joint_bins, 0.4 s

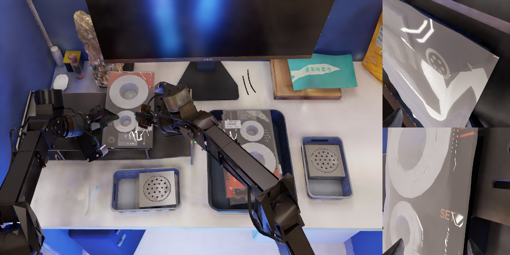R joints 30 139 127 -24 -16 44, 545 71 136, 49 62 -61, 10 -74 -67, 54. L joints 1 127 111 -35 40 163, 554 173 140, 42 -68 -60, 15 71 -69, 55. Camera -7 3 1005, 51 -5 -86, -11 -99 0

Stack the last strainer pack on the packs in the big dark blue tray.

128 128 129 128 128 127 108 128 127 124 134 129 126 110
